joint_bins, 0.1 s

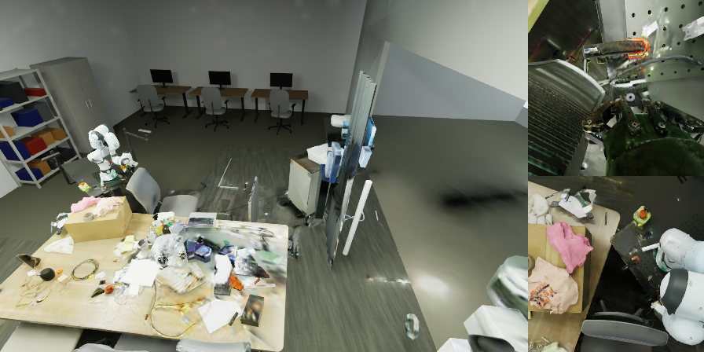R joints 19 12 19 -167 -74 174 28, -225 148 201, 2 0 -100, -11 -99 0, 28. Camera 523 3082 1971, -60 -56 -57, -68 73 0

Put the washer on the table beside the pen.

129 129 127 129 128 128 128 84
